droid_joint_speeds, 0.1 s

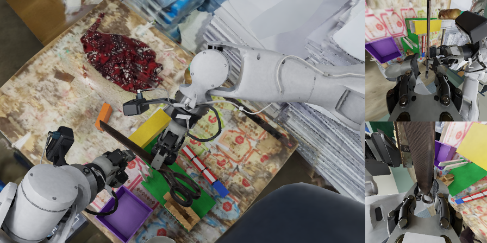R joints -24 -44 24 -92 33 8 69, 373 -45 207, -22 81 -55, 28 -49 -83, 36. L joints 8 -50 -19 -106 -45 57 -40, 408 12 263, 11 -55 -82, 10 -82 56, 31. Camera 205 23 998, 25 -21 -95, -64 -77 0

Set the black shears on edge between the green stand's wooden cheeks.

[0.01, -0.09, -0.03, 0.09, -0.05, -0.11, 0.00, 1.00, -0.19, 0.05, 0.27, -0.07, -0.33, -0.18, 0.29, 0.75]
